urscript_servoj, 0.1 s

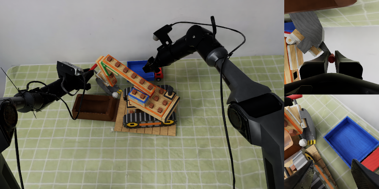R joints 19 137 -126 37 59 -37, 508 2 133, 20 63 -75, 78 -56 -26, 54. L joints 12 122 -64 64 -50 -43, 513 239 95, 76 -55 -35, 54 83 -13, 11. Camera 13 -3 711, 54 5 -84, 1 -100 -5
servoj([0.3248, 2.3940, -2.2005, 0.6396, 1.0374, -0.6534]) # right
rq_move(116) # right
servoj([0.2127, 2.1378, -1.1099, 1.1087, -0.8771, -0.7546]) # left
rq_move(226) # left

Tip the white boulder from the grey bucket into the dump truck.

servoj([0.2180, 2.1289, -1.0943, 1.0896, -0.8859, -0.7448]) # left
rq_move(238) # left
